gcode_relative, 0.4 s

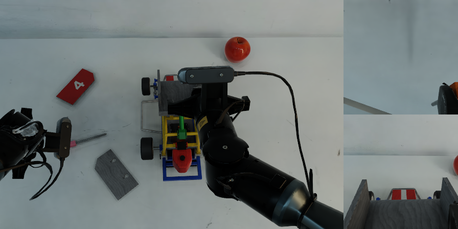R 441 -42 242, 92 4 -40, 5 -100 0, 5. L 380 359 100, 31 43 -85, -94 2 -34, 11. Camera 97 23 684, 53 0 -85, -1 -100 0

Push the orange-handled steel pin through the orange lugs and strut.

T1 G91 G1 X0.0 Y0.0 Z0.0 A0.0 B0.0 C0.0 S0.0
T2 G91 G1 X-5.8 Y-14.8 Z0.2 A-9.4 B-1.7 C13.2 S0.0
